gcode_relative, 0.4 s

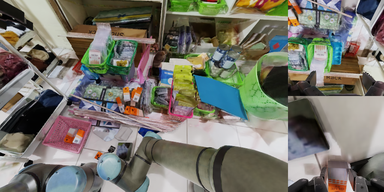R 95 237 22, 8 37 -93, -95 31 4, 45. L 440 441 551, 55 0 -84, -1 100 0, 87. Camera 77 0 750, 51 6 -86, 7 -100 -3

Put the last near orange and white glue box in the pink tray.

T1 G91 G1 X0.0 Y0.6 Z-0.7 A0.0 B0.0 C0.0 S36.8
T2 G91 G1 X0.0 Y0.0 Z0.0 A0.0 B0.0 C0.0 S87.3
